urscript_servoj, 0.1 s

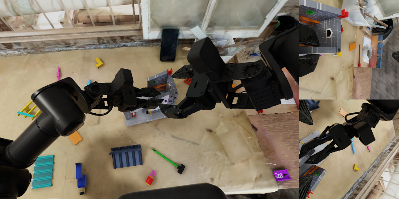R joints -82 -56 47 -126 -125 70 -28, 384 -36 274, 37 63 -69, 87 -49 1, 95. L joints -44 44 -40 -125 48 53 -32, 418 -41 143, 15 -86 -50, -99 -17 0, 14. Camera 164 16 718, 40 -3 -91, -7 -100 0
servoj([-1.4341, -0.9849, 0.8267, -2.2063, -2.1836, 1.2263, -0.4872]) # right
rq_move(0) # right
servoj([-0.7691, 0.7724, -0.6965, -2.1819, 0.8375, 0.9217, -0.5553]) # left
rq_move(217) # left

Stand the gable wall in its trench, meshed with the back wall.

servoj([-0.7736, 0.7619, -0.6991, -2.1796, 0.8370, 0.9318, -0.5490]) # left
rq_move(255) # left
